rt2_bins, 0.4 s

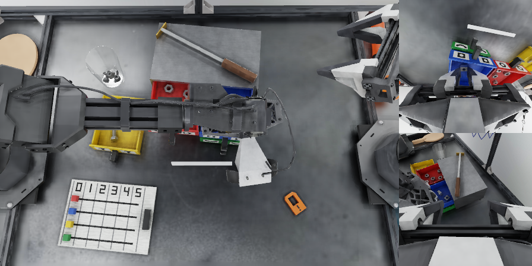R 141 -220 265, 40 68 -62, 87 -50 1, 76. L 87 -70 83, 33 4 -95, -16 99 -2, 18. Camera -127 -1 688, 29 1 -96, 0 -100 -1

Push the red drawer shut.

0 128 128 128 128 128 128 16 128 128 127 128 128 128 155
